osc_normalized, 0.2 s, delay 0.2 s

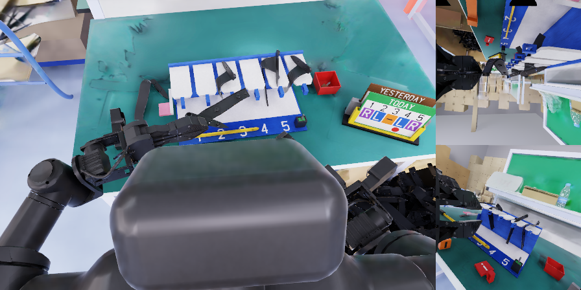R 353 -181 167, 89 43 -16, 2 -38 -93, 25. L 393 14 196, 28 -96 -7, 6 -6 100, 3. Camera 5 4 775, 50 -4 -87, -7 -100 0

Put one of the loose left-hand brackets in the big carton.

[-0.017, 0.002, -0.016, 0.033, -0.001, 0.007, 0.51, -0.063, -0.089, -0.038, -0.019, -0.010, -0.070, 1.00]
